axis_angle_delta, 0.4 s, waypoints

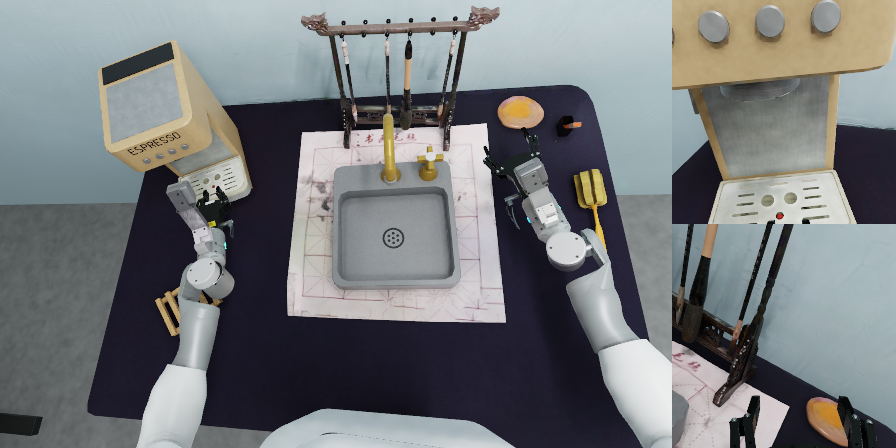R 604 -225 128, 95 30 -8, 31 -88 36, 72. L 508 455 81, 89 32 -33, 34 -94 -1, 25. Camera 156 -4 860, 33 17 -93, 7 -99 -16

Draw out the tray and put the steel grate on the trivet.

left position: -0.6 1.2 -0.5; rotation: -0.38 0.44 0.81 3.1; gripper: 2.5
